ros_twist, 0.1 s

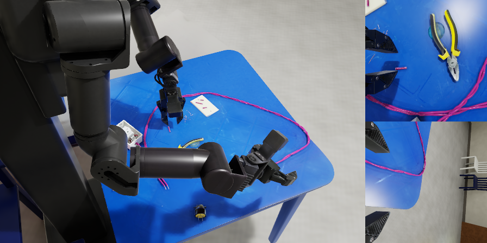R 484 -341 159, 79 22 -58, 26 -97 -1, 103. L 244 37 47, 2 0 -100, -98 22 -2, 35. Camera -17 -745 1040, 23 59 -77, 93 -36 0

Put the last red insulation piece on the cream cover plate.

right_twist: {linear: {x: 0.000, y: 0.000, z: 0.000}, angular: {x: 0.00, y: 0.00, z: 0.00}}
right_gripper: {position: 0.103}
left_twist: {linear: {x: -0.015, y: -0.001, z: 0.004}, angular: {x: 0.00, y: -0.02, z: 0.23}}
left_gripper: {position: 0.036}
